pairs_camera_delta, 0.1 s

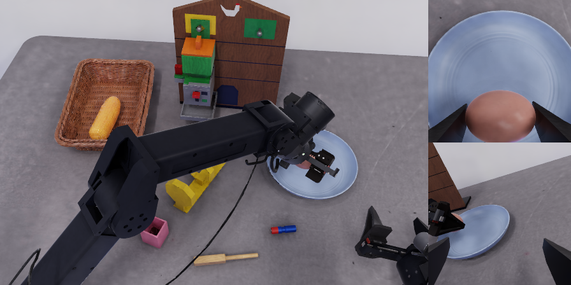R 304 129 691, 0 -62 78, 94 26 21, 88. L 183 32 852, 38 20 90, 75 50 -43, 59. Camera 743, 0 -64 -77

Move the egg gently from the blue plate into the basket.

R: position x=-5 y=-5 z=+0 | L: position x=-65 y=-23 z=-18 rotation rx=+0.4 ry=-2.2 rz=-3.4 grip=-5
